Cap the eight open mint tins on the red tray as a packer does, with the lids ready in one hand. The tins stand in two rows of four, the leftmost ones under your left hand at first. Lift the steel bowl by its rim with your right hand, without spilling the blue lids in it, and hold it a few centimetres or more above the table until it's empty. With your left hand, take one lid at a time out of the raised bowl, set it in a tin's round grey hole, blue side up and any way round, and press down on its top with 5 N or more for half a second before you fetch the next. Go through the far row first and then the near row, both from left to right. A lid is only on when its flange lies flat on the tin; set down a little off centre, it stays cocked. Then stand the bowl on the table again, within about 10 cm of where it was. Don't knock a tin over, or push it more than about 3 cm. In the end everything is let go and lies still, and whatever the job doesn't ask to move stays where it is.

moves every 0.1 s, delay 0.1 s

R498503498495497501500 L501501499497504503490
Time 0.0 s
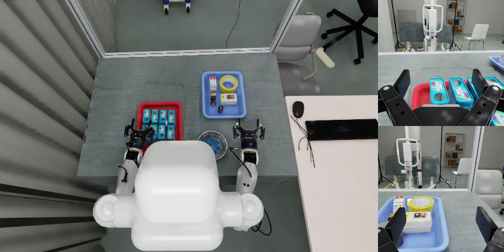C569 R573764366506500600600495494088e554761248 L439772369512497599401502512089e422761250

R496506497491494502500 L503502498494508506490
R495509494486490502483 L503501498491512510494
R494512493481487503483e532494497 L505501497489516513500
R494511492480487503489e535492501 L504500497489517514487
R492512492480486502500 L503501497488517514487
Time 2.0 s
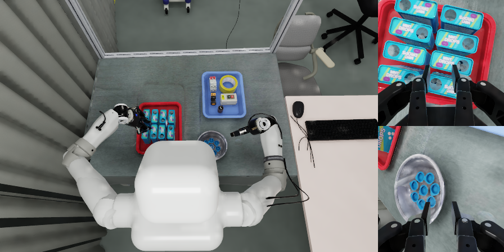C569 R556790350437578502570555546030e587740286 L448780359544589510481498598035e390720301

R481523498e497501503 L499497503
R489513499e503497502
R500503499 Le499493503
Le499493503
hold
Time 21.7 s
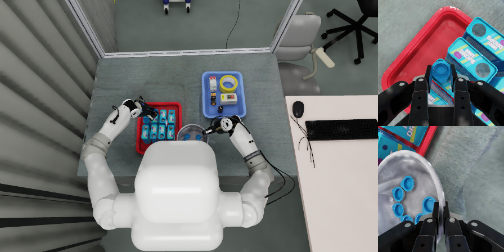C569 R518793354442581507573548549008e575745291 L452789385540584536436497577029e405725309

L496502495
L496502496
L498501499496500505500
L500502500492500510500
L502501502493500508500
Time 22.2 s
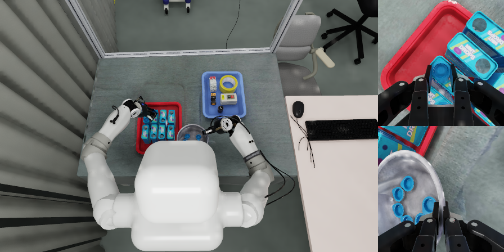C569 R518793354442581507573548549008e575745291 L451790384538586534436498577029e405725309

L503500502496500505500
L502501501498500502500
hold
hold
hold
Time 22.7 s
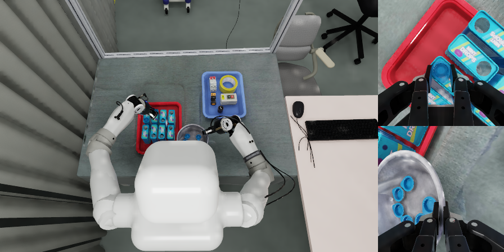C569 R518793354442581507573548549008e575745291 L452790385531591528436498577029e410723313

hold
L500500499500500500514
L500500499500500501506
L499497500
L499492500
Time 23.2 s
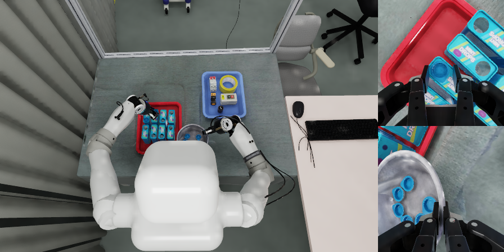C569 R518793354442581507573548549008e575745291 L452790384530591528436498577037e410723313

L501493502501500500473
L502496504501500499474
L501500503500499499485
L501502502
L500504500
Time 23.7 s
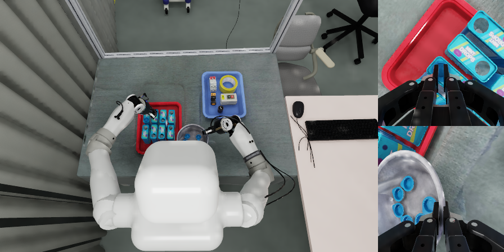C569 R518793354442581507573548549008e575745291 L452790384530591528436498577010e410723313

L498506497
L497507496
L498506495
L498506496
L498506496
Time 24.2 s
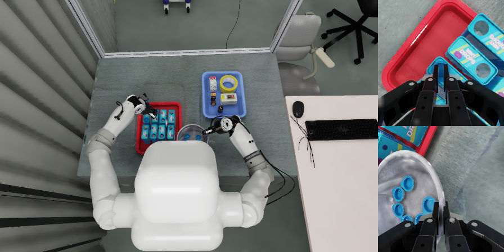C569 R518793354442581507573548549008e575745291 L452790385532590529436498577010e410723313

L497506496
L497506496
L497506496
L497506496
L497506496
L497506496
L497506496
L497506496
L497506496
L499502498
L500499500
L500490500
L501480500
L519480491
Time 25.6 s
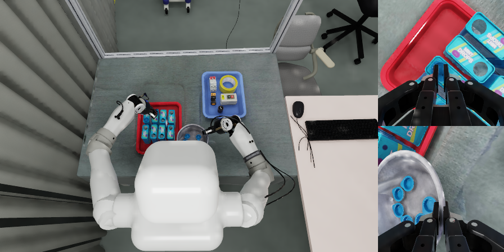C569 R518793354442581507573548549008e575745291 L453788384530591527436499577010e410723313

L537486481502498500500
L549496472501499499513
L552500470501499499514
L554502469501499499509
L555503468501499499500
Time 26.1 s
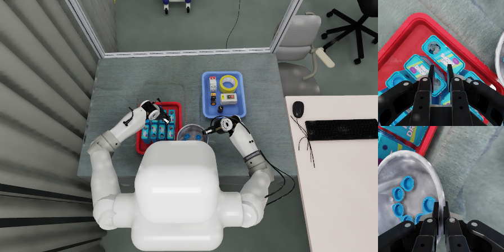C569 R518793354442581507573548549008e575745291 L473784374529591530433497574022e412727311

L555503468500499499512
L555502468500499498512
L551501471501499498507e533518495
L548502471e534517494
L537501478
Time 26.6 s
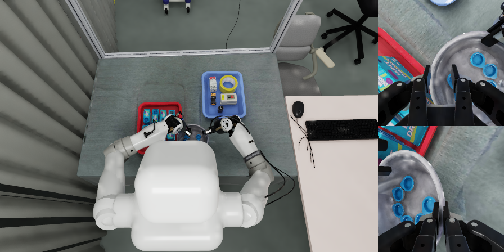C569 R518793354442581507573548549008e575745291 L497785360528590533430496572034e425735310

L525499486500500499500
L511499495
L504500498
hold
hold
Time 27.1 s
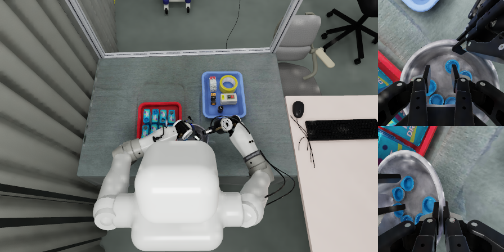C569 R518793354442581507573548549008e575745291 L508786354530590533430497571034e433738309

hold
L508504496
L517510491
L516516491
L510520494
L503520497
L502519498
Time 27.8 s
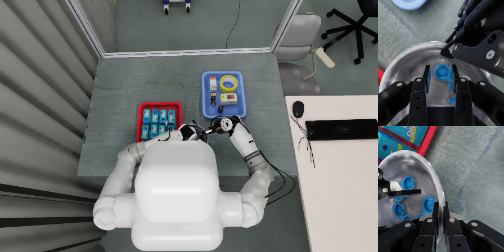C569 R518793354442581507573548549008e575745291 L513792352530590533430497571034e437740307

L500514499
L500509498
L501505500
L501503500
L501501500500500500496
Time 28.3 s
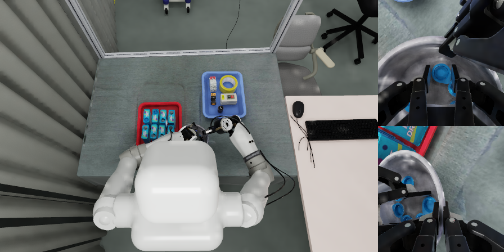C569 R518793354442581507573548549008e575745291 L513798351529590533430497571034e439742305

L500502500
L500500500500500500491
L501499499500500500493
L501499499500500500495
L501499500500500500495e499497503
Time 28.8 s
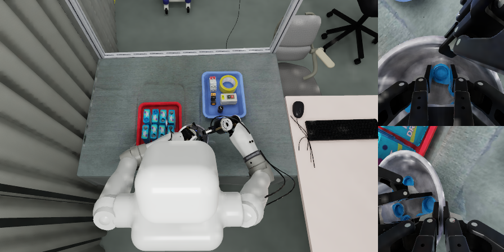C569 R518793354442581507573548549008e575745291 L513799351529590533429497571030e439742305

L500500500500500500495e499497503
L500499501501500500505
hold
hold
hold
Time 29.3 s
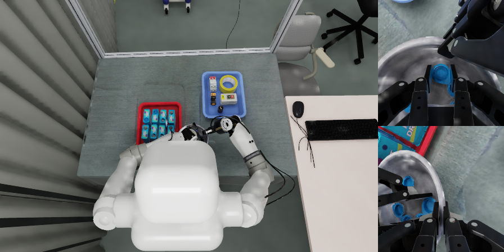C569 R518793354442581507573548549008e575745291 L514798351529590533430497571030e439741306

hold
L500486500
L500471500
L489463507499500500500
L477462513498500501500
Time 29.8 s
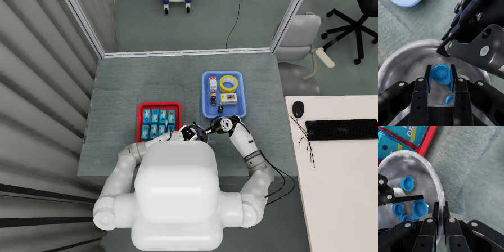C569 R518793354442581507573548549008e575745291 L513791351529590532430497571030e436739308

L458477522498500504500
L447492527497500505500
L440498529495499505500
L439498530495498505500
L439498530496498505500
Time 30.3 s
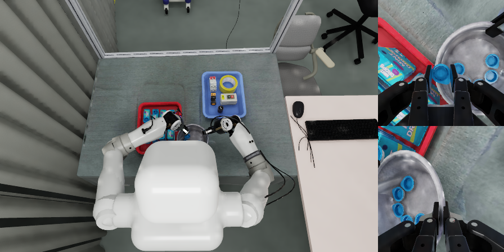C569 R518793354442581507573548549008e575745291 L490784361523594525431498572030e423731312

L440498529496499505500
L450500524496499505500
L460501519497498504500
L479509511
L491516506
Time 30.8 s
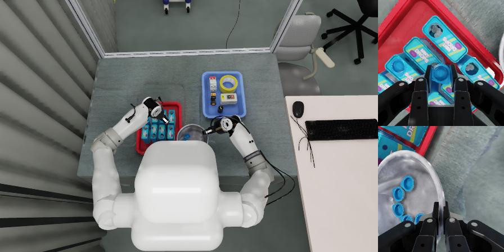C569 R518793354442581507573548549008e575745291 L466784371516597518430498572030e414725314

L499512500
L500504498
hold
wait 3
L500503500
L500505500
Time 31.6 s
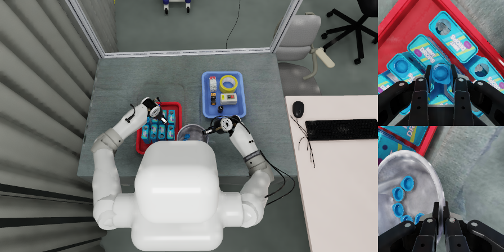C569 R518793354442581507573548549008e575745291 L463788373516597518430498571030e414725313

L501505499
L501505499
L502504501
L503502503
L502501502506501494500
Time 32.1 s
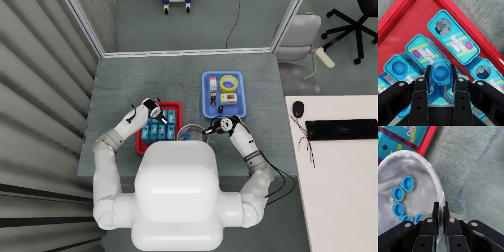C569 R518793354442581507573548549008e575745291 L463790373515597518430498571030e414726313

L500500501512500488500
L494503497507499493500
L496503497
hold
hold
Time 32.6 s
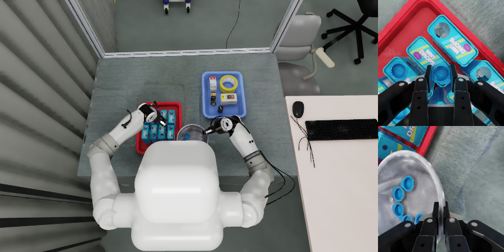C569 R518793354442581507573548549008e575745291 L464790373525592528430497571030e409729309

hold
L499500500500500500514
L499500500500500500506
L499496500
L500492500
L500494501500500500473
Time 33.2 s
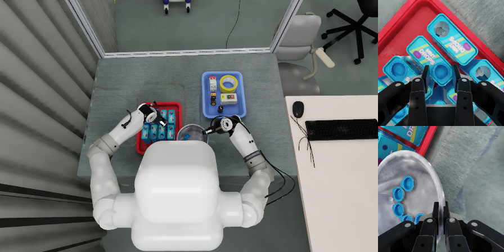C569 R518793354442581507573548549008e575745291 L464790373525593528430497571036e409729309

L501497502500500499473
L501501502500500499484
L500503502
L499505499
L497507496
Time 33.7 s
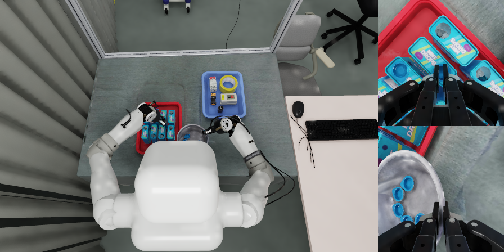C569 R518793354442581507573548549008e575745291 L464790374526592528430498571009e409728309

L497506496
L498506496
L498506496
L498505496
L498505496
L498506496
L498506496
L498505496
L498505496
L498506496
L498506496
L498505496
L498505496
L499502498
L501499500
L501489499
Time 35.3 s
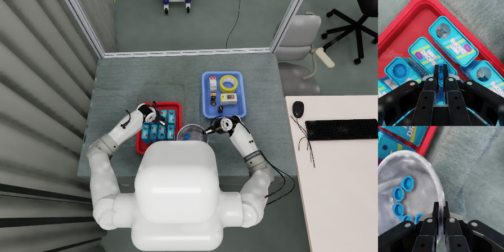C569 R518793354442581507573548549008e575745291 L464790374526592529430498571009e409729309

L502478499
L521481489500508500506
L539489478501515501506
L550498469500519501518
L552501468500520501515
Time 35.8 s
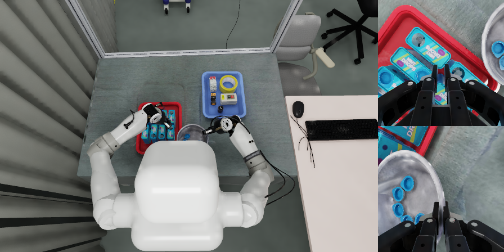C569 R518793354442581507573548549008e575745291 L472784368528593525438497578013e410727310

L553502467500521501509
L553501467500521500500
L550501469500519500509
L547502471500518501509e532507502
L534501479501513501506e526506501
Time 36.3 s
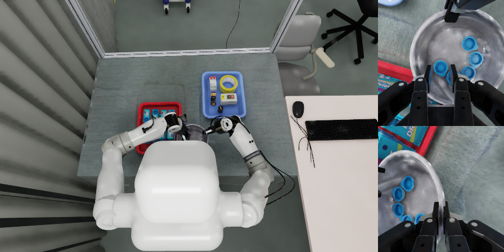C569 R518793354442581507573548549008e575745291 L498785351534593513469497595031e423730313

L525501484500508499500
L511501493500505500500
L504500498
hold
hold
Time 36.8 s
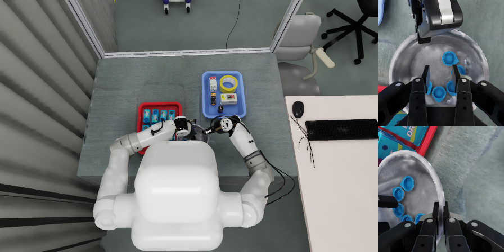C569 R518793354442581507573548549008e575745291 L509786345535593509483497599036e431731314

hold
L508505495
L516511490
L515517490
L509520493
L503520496
L501519498
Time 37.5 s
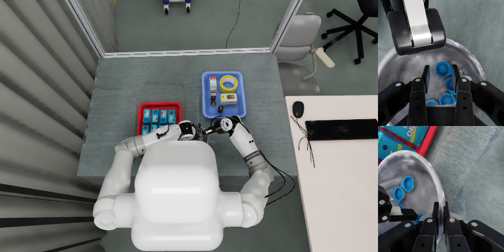C569 R518793354442581507573548549008e575745291 L514793342535593510483496599036e436734312

L500514499
L500510498
L501506499
L500503499
L500502499500500500494
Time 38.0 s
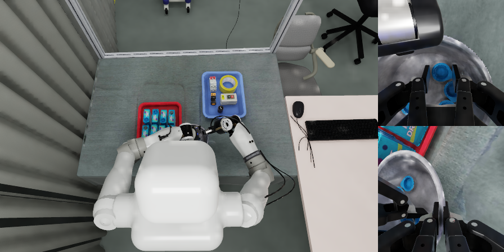C569 R518793354442581507573548549008e575745291 L514798342534593509483496599036e437736311

L500502500500500500494
L500501500499500500489
L500500499500500500492
L501499500
hold
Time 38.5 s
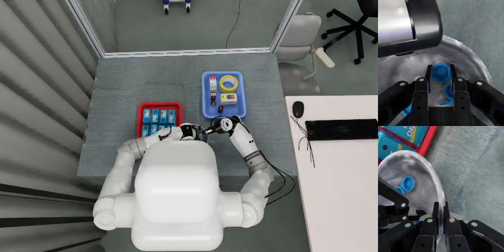C569 R518793354442581507573548550008e575745291 L514799342535593509484496599028e437736311

hold
L500500500500500500506
hold
L500485500
L500470500
L492462513501497498500
L482462523501495497500
L468477538502491495500
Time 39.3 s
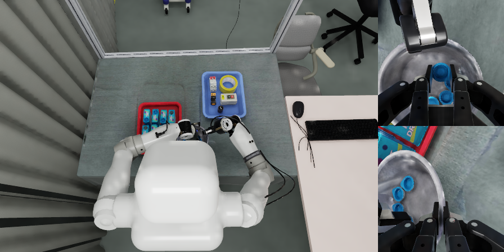C569 R518793354442581507573548549008e575745291 L513789342535593509483497598028e435733313

L459492548503489494500
L453500550502488494500
L454499550502488494500
L454499550502488494500
L455498550502488494500
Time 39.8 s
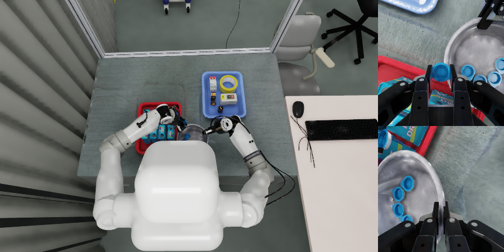C569 R518793354442581507573548550008e575745291 L492784367543588520463497593028e421728314

L461499542502489495500
L468500535502491496500
L482509520501496498500
L493516509
L501511501
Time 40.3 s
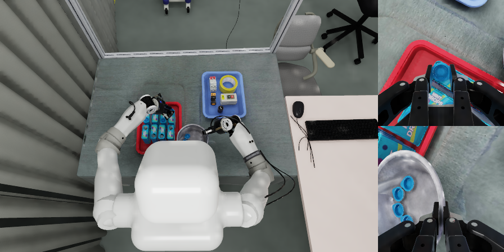C569 R518793354442581507573548549008e575745291 L476785384546584529450497587028e418725315

L501504499
hold
hold
L500502500
L500505500
L500506499
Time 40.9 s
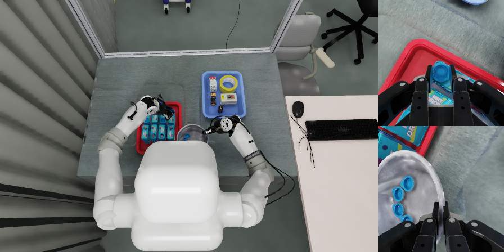C569 R518793354442581507573548550008e575745291 L476788385546584529450497587028e420726315

L501505499
L498503498
L496502496
L497502497497499505500
L499502499493499511500
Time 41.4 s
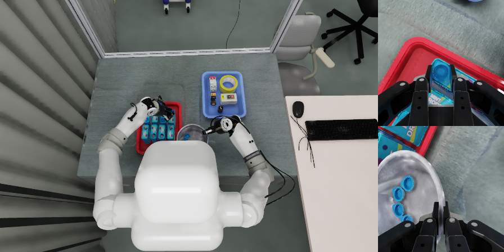C569 R518793354442581507573548550008e575745291 L475790384545585528450497587028e420726315

L502501501495500509500
L503501502497501505500
hold
hold
hold
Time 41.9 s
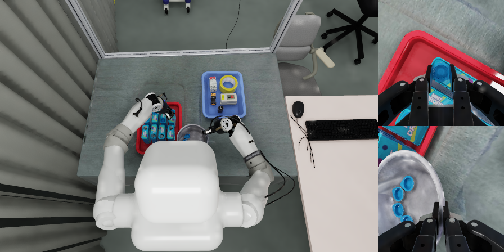C569 R518793354442581507573548550008e575745291 L475790384535591522450498587028e426724318

hold
L500500499500500501514
L500500499500500501507
L500496500
L500492500
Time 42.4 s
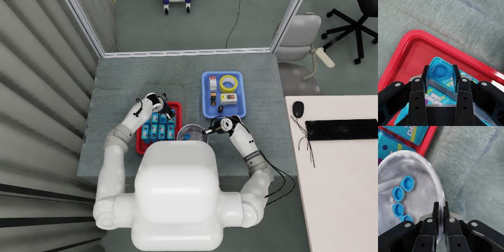C569 R518793354442581507573548550008e575745291 L475790384535591522451498587037e426724318

L500494502501499499474
L501496503501499499474
L501500502500500500484
L500503502
L500504500
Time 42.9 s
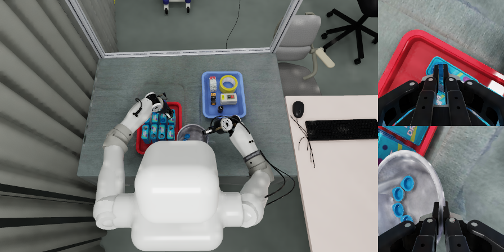C569 R518793354442581507573548549008e575745291 L476790384535591522450498587009e426724318

L498506496
L497507495
L496506496
L497506496
L497506496
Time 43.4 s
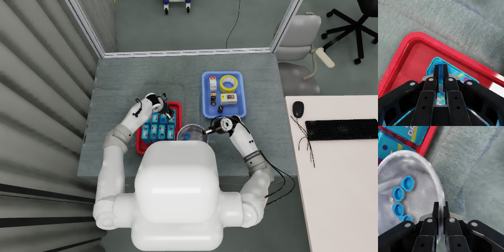C569 R518793354442581507573548549008e575745291 L476790384536590523451498587009e426724318

L497506496
L497506496
L497506496
L497506496
L497506496
L497506496
L497506496
L497506496
L497506496
L498502499
L500499501
L500488499
L501477498
L512480484501510499506
L522489468502521499506
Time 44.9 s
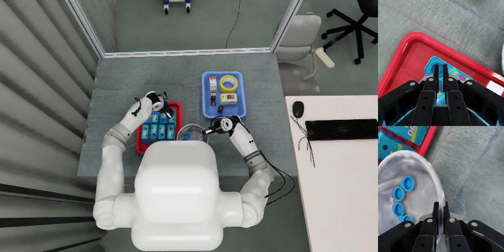C569 R518793354442581507573548550008e575745291 L477785382535591520453498588009e424723318

L528499456501526499517
L529503452500527499514
L531503451500528499508
L531503451501528500500e504495504
L532502453501526499509e507492507
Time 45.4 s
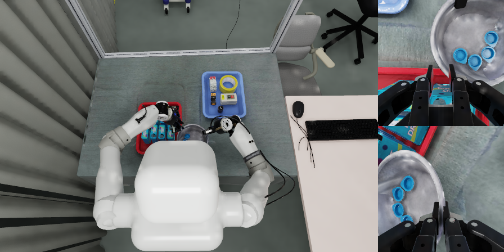C569 R518793354442581507573548550008e575745291 L490785360542591504495498600026e422725316

L529500457501526499509
L522500469501519500505
L516499479501512500500
L507499491501506499500e503490506
L502498499e500491505
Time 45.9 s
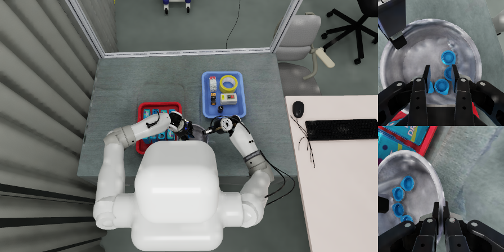C569 R518793354442581507573548550008e575745291 L503786340541590488533498594034e427723318

L499498503
L501498501
L501498501
L501498501
hold
hold
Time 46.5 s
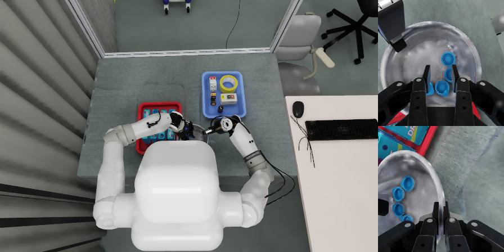C569 R518793354442581507573548550008e575745291 L504786340542590488535497594034e427721319

hold
L505505492
L511510484
L509518484
L506521490e508498502
L502522495e508494504
L499518501
